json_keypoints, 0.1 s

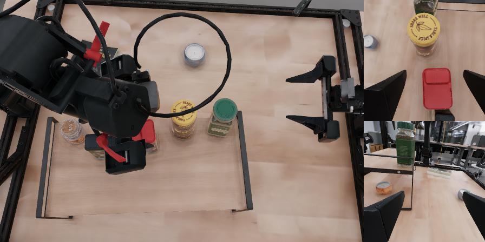R 6 -213 159, 2 99 -13, 99 0 12, 80. L -107 93 261, 10 -44 -89, -98 -19 -2, 79. Camera -270 23 751, 33 1 -94, 6 -100 1
{"right": {"points": [3.7, -332.4, 175.4, -43.6, -213.4, 153.2, 55.4, -213.6, 165.6]}, "left": {"points": [-119.1, 145.7, 367.6, -155.8, 83.5, 259.7, -58.5, 102.3, 261.3]}}

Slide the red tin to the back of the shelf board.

{"right": {"points": [3.7, -332.4, 175.4, -43.5, -213.4, 153.1, 55.5, -213.6, 165.4]}, "left": {"points": [-123.4, 154.1, 366.1, -160.2, 92.3, 257.8, -62.3, 111.8, 259.4]}}
